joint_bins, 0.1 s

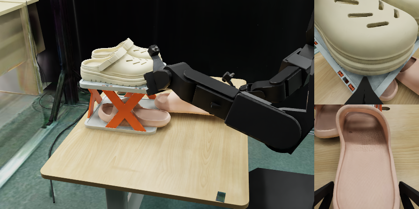R joints -2 15 58 -96 -21 -61 15, 355 -82 46, 89 -5 -46, -6 -100 -1, 91. L joints 30 -15 -22 79 29 -25 -45, 561 78 184, 62 -58 -53, -69 -73 0, 0. Camera 321 1030 653, 19 -85 -48, -98 -22 0

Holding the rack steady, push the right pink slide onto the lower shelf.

120 125 125 137 123 133 128 178 128 128 128 128 128 128 128 0
